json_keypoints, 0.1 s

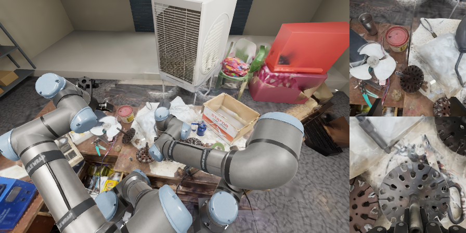R 352 14 113, -1 -1 -100, 0 -100 1, 17. L 375 312 419, 48 -1 -88, -2 -100 1, 87. Camera -126 -59 955, 65 2 -76, 1 -100 -1
{"right": {"points": [353.6, 15.4, 233.2, 352.4, 32.6, 113.0, 352.4, -3.9, 113.4]}, "left": {"points": [317.3, 313.4, 523.9, 374.3, 258.1, 419.3, 376.3, 365.2, 418.6]}}

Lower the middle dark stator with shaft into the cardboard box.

{"right": {"points": [346.4, 13.1, 291.1, 346.2, 22.6, 171.0, 346.2, 2.5, 171.2]}}
